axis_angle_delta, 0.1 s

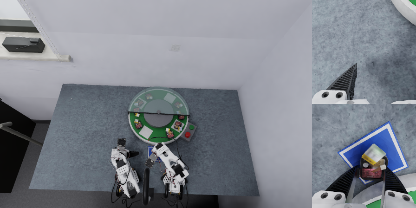R 119 -27 22, 3 -1 -100, 53 85 1, 37. L 126 173 40, 56 28 -78, 9 -96 -28, 113. Camera -82 -7 974, 46 0 -89, 4 -100 2

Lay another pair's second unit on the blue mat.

right position: -0.4 -0.1 -0.5; rotation: -0.60 0.80 0.02 0.4; gripper: 5.2
left position: 0.0 0.0 0.0
